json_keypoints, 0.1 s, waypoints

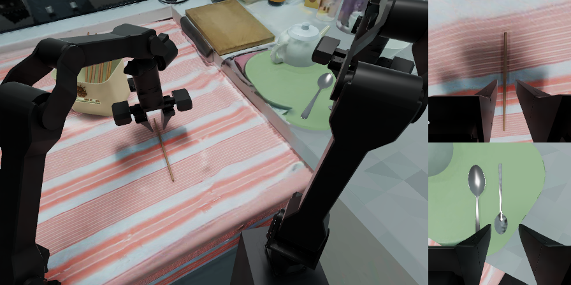R 308 -464 166, 21 -20 -96, -68 -73 0, 39. L 366 -1 38, -4 1 -100, 16 -99 -2, 25. Camera -128 -66 565, 62 -11 -78, -18 -98 0
{"right": {"points": [282.6, -440.5, 281.1, 327.8, -442.4, 166.1, 287.5, -485.5, 166.1]}, "left": {"points": [370.3, -2.6, 158.0, 369.4, -23.7, 37.7, 362.1, 21.0, 38.5]}}

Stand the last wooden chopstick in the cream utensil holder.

{"right": {"points": [281.7, -440.1, 280.3, 327.3, -442.0, 165.4, 286.4, -486.0, 165.5]}, "left": {"points": [368.4, -2.0, 138.2, 366.6, -23.0, 18.0, 359.3, 21.3, 18.7]}}
